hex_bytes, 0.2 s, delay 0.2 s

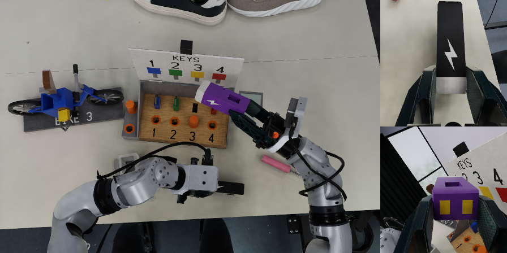R 89 610 205, -81 -23 54, 38 51 77, 38. L 44 783 76, 68 73 -8, -10 -1 -99, 26. Camera 835, 0 96 27, 100 0 0

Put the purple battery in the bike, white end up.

8047FF801800800800FFF7D1807837800800800FFF
